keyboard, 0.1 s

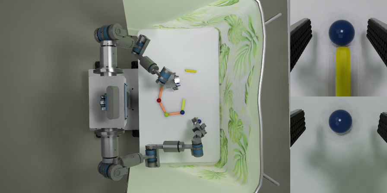R 442 1922 -189, 27 94 21, 61 0 -80, 74. L 286 1942 112, 43 90 8, 17 1 -99, 59. Camera 1991, 2 100 0, 100 -2 0

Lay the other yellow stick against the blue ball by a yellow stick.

L> d1 r3 z16
